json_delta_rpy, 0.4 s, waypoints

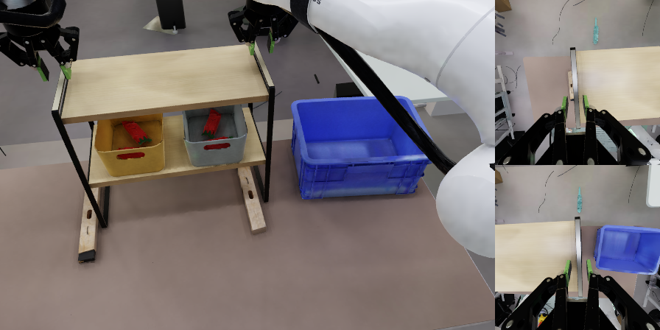R 643 -154 387, 31 2 -95, 5 -100 0, 36. L 617 244 387, 23 1 -97, 1 -100 -1, 36. Camera -69 -11 806, 68 -11 -73, -16 -99 0

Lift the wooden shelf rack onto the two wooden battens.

{"right": {"position": {"x": -1.0, "y": 0.3, "z": 5.2}, "rotation": {"roll": -0.6, "pitch": 0.1, "yaw": -0.3}}, "left": {"position": {"x": 10.6, "y": -1.5, "z": 3.8}, "rotation": {"roll": -0.2, "pitch": 1.1, "yaw": 1.2}}}
